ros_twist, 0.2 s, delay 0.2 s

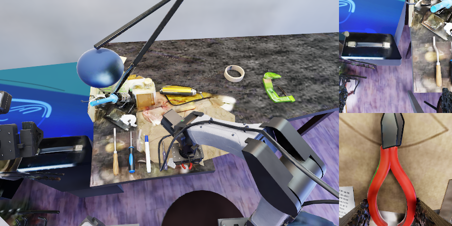R 236 -42 13, -3 -2 -100, 9 -100 2, 44. L 208 365 313, 58 6 -82, 5 -100 -4, 94. Camera -1 32 709, 54 -3 -84, -5 -100 0

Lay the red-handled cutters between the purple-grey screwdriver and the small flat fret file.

right_twist: {linear: {x: 0.000, y: 0.000, z: 0.000}, angular: {x: -0.01, y: 0.02, z: 0.00}}
right_gripper: {position: 0.038}
left_twist: {linear: {x: 0.000, y: 0.000, z: 0.000}, angular: {x: 0.00, y: 0.00, z: 0.00}}
left_gripper: {position: 0.094}
